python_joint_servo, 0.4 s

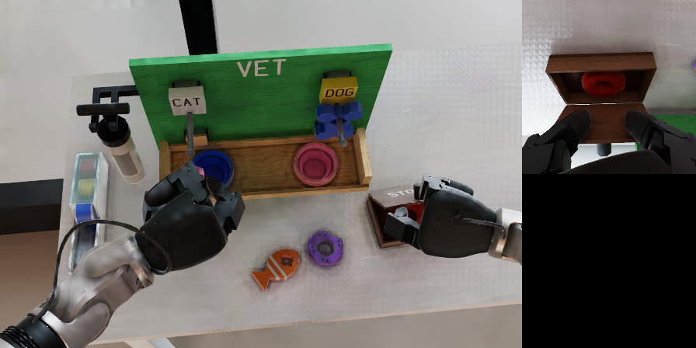R joints -46 -64 86 26 -69 3 -65, 316 -189 67, 62 7 -78, -8 100 2, 33, tips -12 62 129, -13 103 126, -47 42 59. L joints -39 69 -63 -12 91 16 32, 332 110 175, 91 -1 -41, -2 -100 -1, 32, tips 7 64 125, 9 104 132, 45 42 55. Camera 51 56 776, 43 -4 -90, -10 -100 0
right.servo_j([-0.809, -1.113, 1.506, 0.456, -1.197, 0.048, -1.133])
right.gripper.move(0.033)
right.move_thumb(-0.012, 0.062, 0.129)
right.move_index(-0.013, 0.103, 0.126)
right.move_middle(-0.047, 0.042, 0.059)
left.servo_j([-0.678, 1.205, -1.105, -0.215, 1.588, 0.273, 0.567])
left.gripper.move(0.032)
left.move_thumb(0.007, 0.064, 0.125)
left.move_index(0.009, 0.104, 0.132)
left.move_middle(0.045, 0.042, 0.055)

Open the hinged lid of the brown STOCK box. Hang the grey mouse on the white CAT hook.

right.servo_j([-0.945, -0.985, 1.495, 0.733, -1.187, -0.097, -1.216])
right.gripper.move(0.040)
right.move_thumb(-0.012, 0.063, 0.129)
left.servo_j([-0.693, 1.219, -1.093, -0.209, 1.590, 0.270, 0.572])
left.gripper.move(0.013)
left.move_thumb(0.008, 0.063, 0.125)
left.move_index(0.009, 0.105, 0.132)
